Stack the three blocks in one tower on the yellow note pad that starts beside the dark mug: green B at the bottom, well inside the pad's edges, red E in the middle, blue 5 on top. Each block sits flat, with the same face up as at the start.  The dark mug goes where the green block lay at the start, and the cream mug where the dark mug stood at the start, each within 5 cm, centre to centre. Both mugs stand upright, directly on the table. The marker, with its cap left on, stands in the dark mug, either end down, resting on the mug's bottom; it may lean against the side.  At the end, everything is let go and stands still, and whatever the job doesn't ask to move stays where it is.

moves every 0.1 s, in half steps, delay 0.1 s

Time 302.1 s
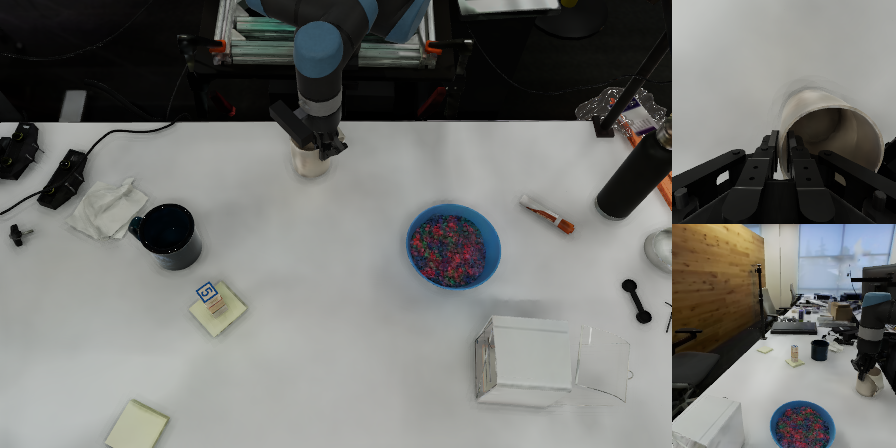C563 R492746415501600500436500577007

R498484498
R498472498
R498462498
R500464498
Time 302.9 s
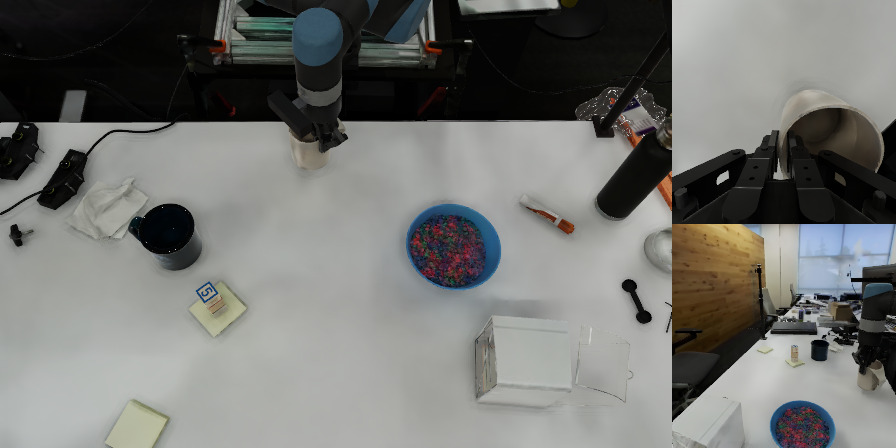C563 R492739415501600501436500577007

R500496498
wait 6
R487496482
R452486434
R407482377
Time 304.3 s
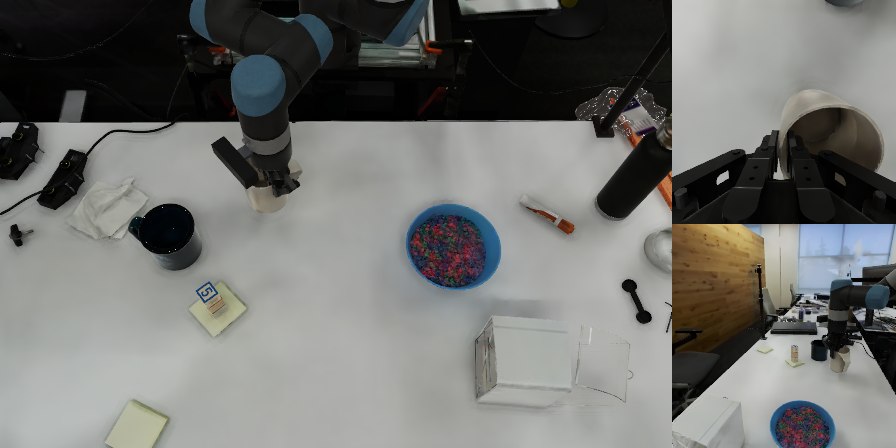C563 R468737385500600500436500576007

R453518455
R488508490
hold
hold
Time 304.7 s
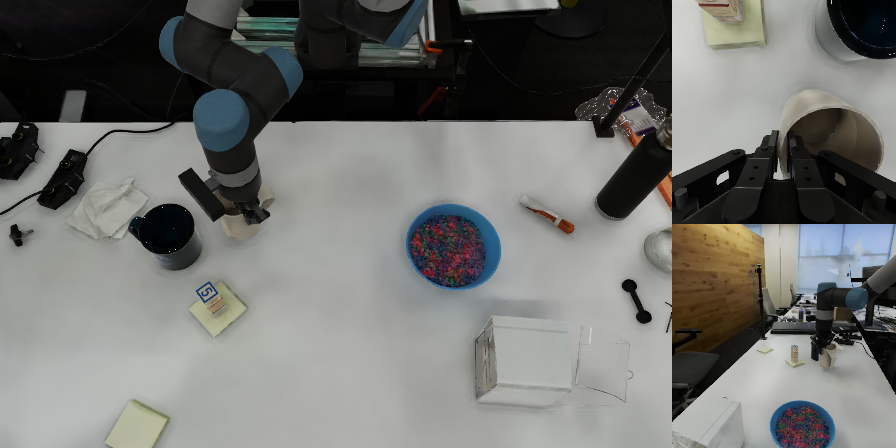C563 R459739375500600500436500576007

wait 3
R500512500
R500524500
R500532500
R500526502
R500520502
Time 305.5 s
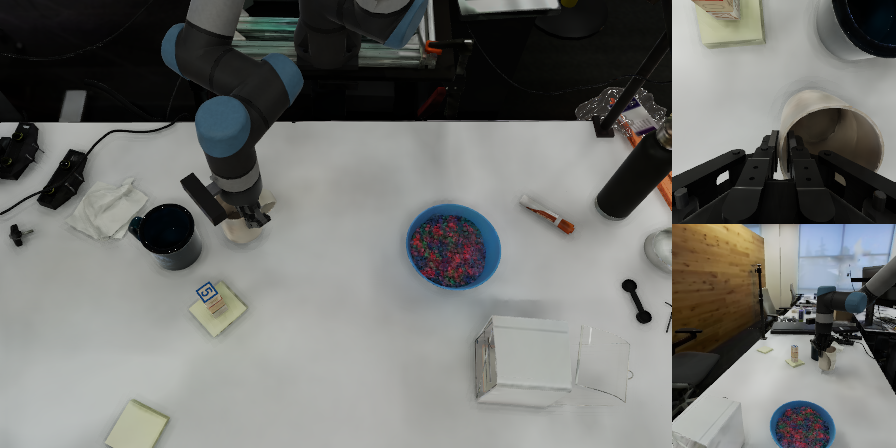C563 R459743375500600500436500576007

R500514500
R500510500
R500504500
hold
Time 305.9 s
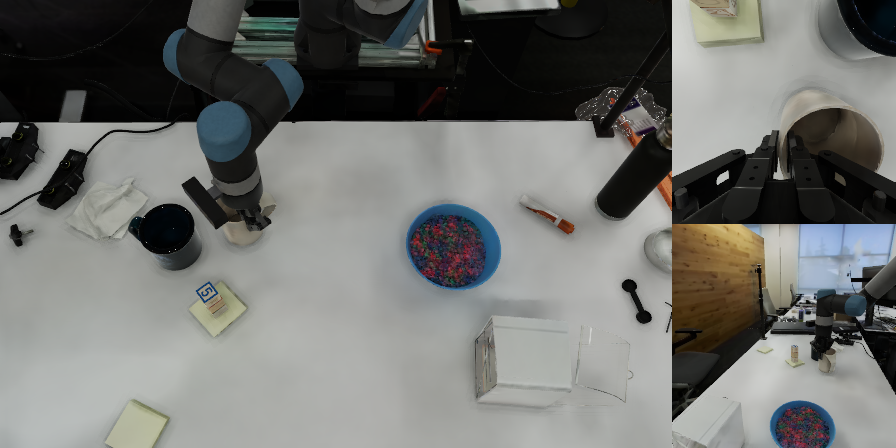C563 R459745375501600500436500577007

R500500500500500500533
R500500500500500500533
R500498500500500500533
R500496500500500500522
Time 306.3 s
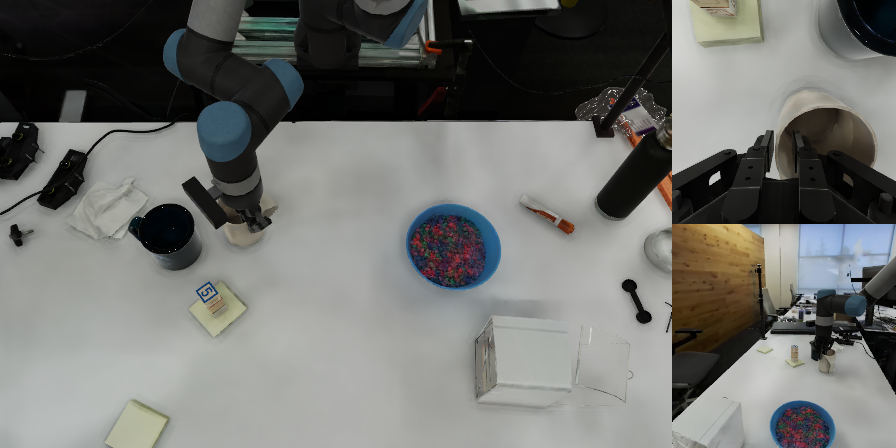C563 R459745375501600500436500577024

R500484500500500500510
R500472500
R500462498
R500462498
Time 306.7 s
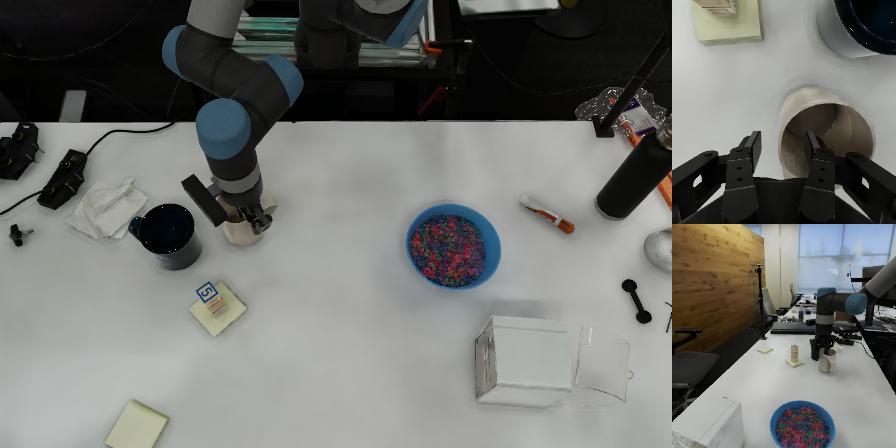C563 R460743376501600501436500577040

R497462496
R497460496498500502512
R497460496498500502512
R500460498498500502512
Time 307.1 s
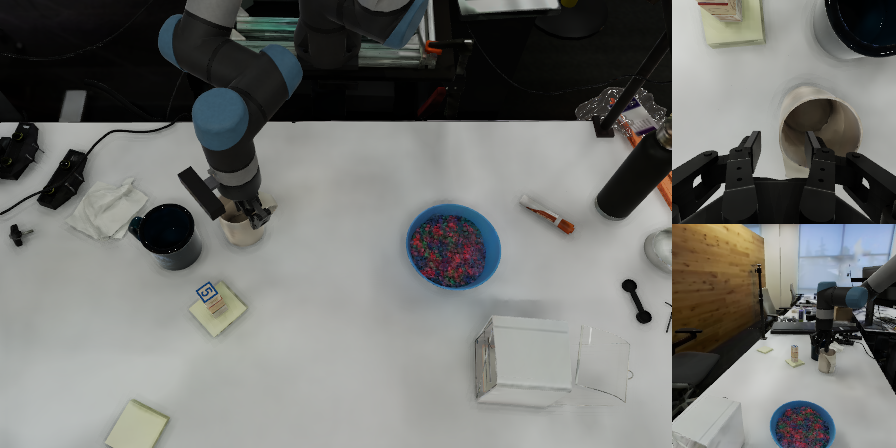C563 R459737376501600501436500577045

R500468498
R500480498
R499490496
R499494496
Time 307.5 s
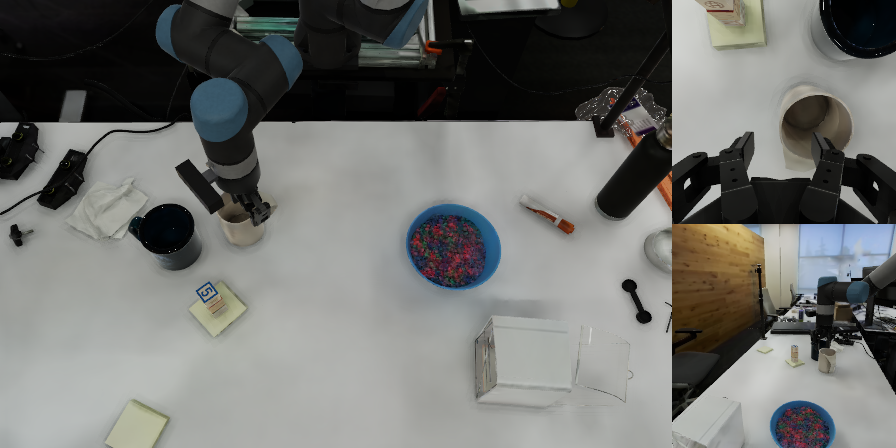C563 R459733376500600501436500577052

R500494498
R500494498
R500494498
R500496498
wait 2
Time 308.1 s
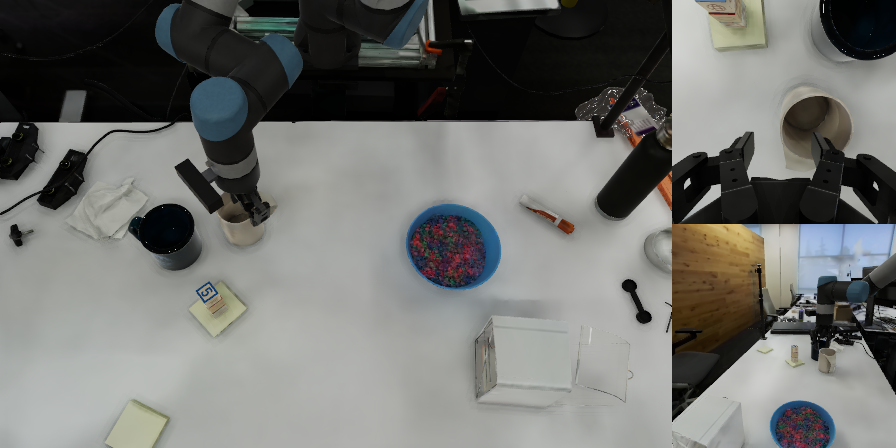C563 R459733375500600500436500576052

R509500495500496500500
R534502483496486501500
R572508465492472501500
R616514450488456502500
R655518444486444502500
R694522446484432502500
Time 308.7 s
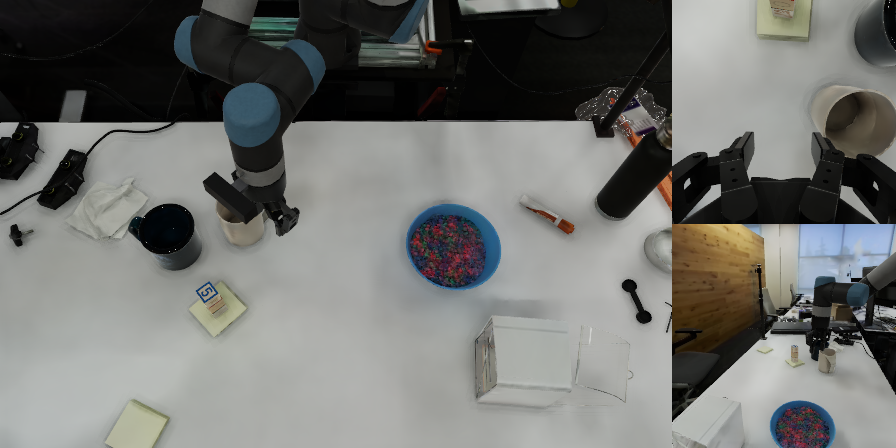C563 R473733369499600494422503563052

R724522458482424503500
R751524474480416503500
R767522500480412501500
R777522527478410501500
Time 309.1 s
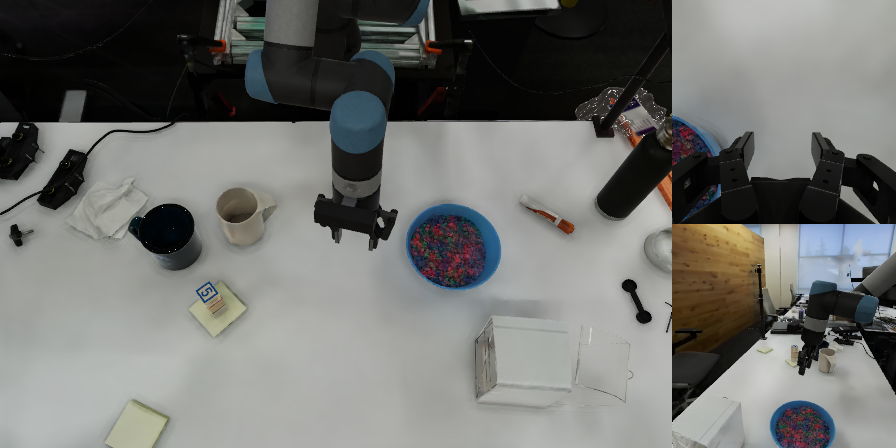C563 R514736361502598482402506519052

R775520556478412499500
R765518581477414497500
R744514601479418497500
R718512615481424497500
